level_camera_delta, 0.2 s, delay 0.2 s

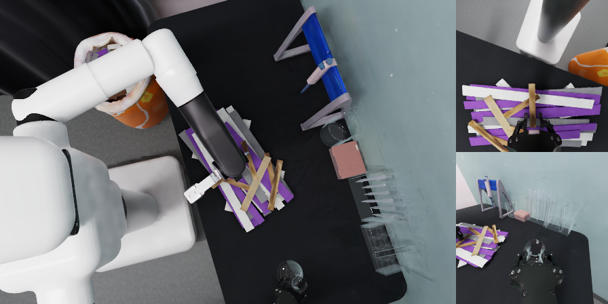R 202 1014 -223, 62 26 74, 77 0 -64, 39. L 11 1096 117, 1 100 2, -61 -1 79, 31. Camera 1154, 0 99 16, 100 0 0

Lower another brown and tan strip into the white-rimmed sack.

R500500500500500500461 L504499503502501499499
